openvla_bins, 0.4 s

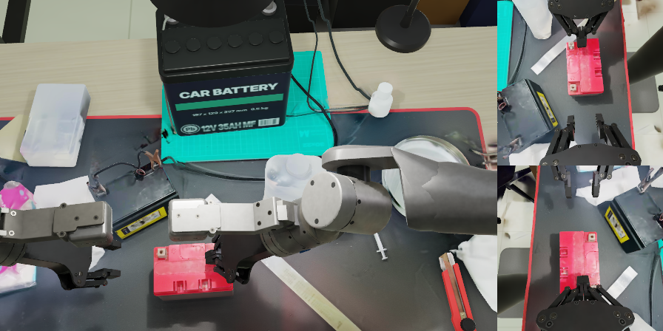R -51 128 715, -60 34 72, -8 -92 37, 0. L -184 126 695, 58 29 77, 8 91 -40, 32. Camera 823, 0 -38 -92

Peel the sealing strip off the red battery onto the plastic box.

137 128 130 125 104 137 0 153 128 137 128 128 128 111
